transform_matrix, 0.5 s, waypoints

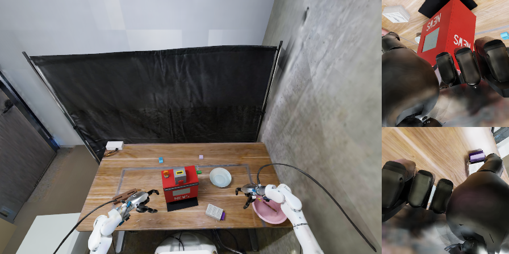R 384 -367 199, -26 30 -92, -96 -18 21, 85, tips -8 -110 247, -8 -211 247, 13 -140 144, 30 -147 140, 45 -146 122. L 369 168 267, 3 -64 -77, 100 -1 4, 85, tips -52 111 240, -53 210 241, -17 145 148, 0 151 137, 18 158 128. Camera -85 -9 1340, 71 -4 -71, -5 -100 1
right matrix: 0.108 -0.960 -0.257 0.384 -0.936 -0.185 0.299 -0.367 -0.334 0.209 -0.919 0.199; gripper: 0.085; thumb: -0.008 -0.110 0.247; index: -0.008 -0.211 0.247; middle: 0.013 -0.140 0.144; ring: 0.030 -0.147 0.140; little: 0.045 -0.146 0.122
left matrix: 0.033 0.999 0.030 0.369 0.772 -0.006 -0.636 0.168 -0.635 0.044 -0.772 0.267; gripper: 0.085; thumb: -0.052 0.111 0.240; index: -0.053 0.210 0.241; middle: -0.017 0.145 0.148; ring: 0.000 0.151 0.137; little: 0.018 0.158 0.128

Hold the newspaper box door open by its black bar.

right matrix: 0.107 -0.960 -0.257 0.384 -0.936 -0.185 0.300 -0.367 -0.336 0.208 -0.919 0.199; gripper: 0.087
left matrix: -0.038 0.997 0.065 0.424 0.685 0.073 -0.725 0.135 -0.727 0.017 -0.686 0.343; gripper: 0.088
